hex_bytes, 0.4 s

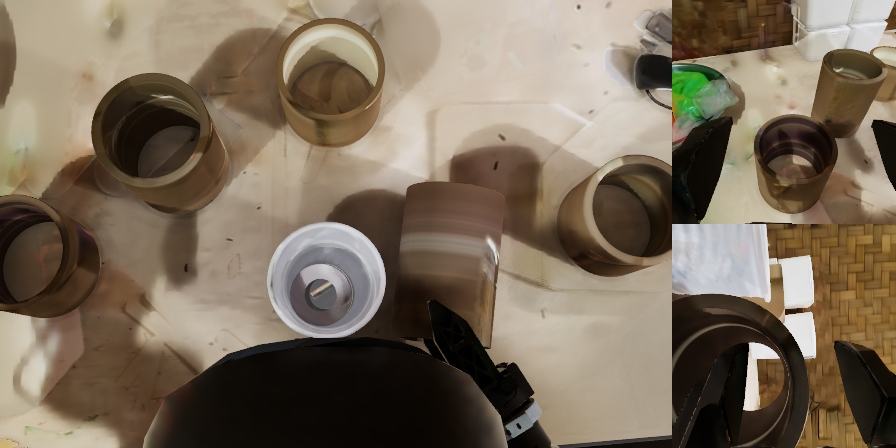R 79 629 36, -52 -3 85, 6 -100 0, 47. L -279 529 30, 28 25 93, 96 -2 -28, 82. Camera 710, 0 99 17, 100 0 0

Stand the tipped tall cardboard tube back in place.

7CA7FC81C8087FD7FDFFF800800800800800800000
